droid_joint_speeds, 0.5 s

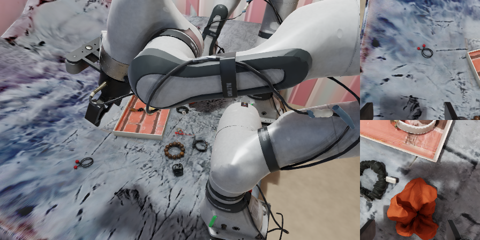R joints 1 0 5 -163 -1 162 -29, 357 -269 67, 0 0 -100, 57 -82 0, 89. L joints 7 -63 5 -164 -1 128 10, 346 359 388, 46 -1 -89, 1 -100 1, 89. Camera -21 701 767, 30 -69 -66, -91 -40 0

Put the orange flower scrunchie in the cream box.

[-0.01, 0.21, -0.02, 0.03, -0.10, 0.18, 0.08, 0.00, 0.00, 0.00, 0.00, 0.00, 0.00, 0.00, 0.00, 0.01]
